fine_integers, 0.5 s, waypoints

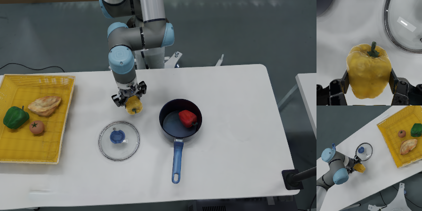R 466 188 85, 0 1 -100, 84 -54 0, 62. Camera 827 512 1011, -39 -21 -90, -47 88 -1
46601,18771,8453,-27541,-14997,-13,6240

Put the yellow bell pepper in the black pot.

46654,18769,14430,-27536,-14999,-53,2198
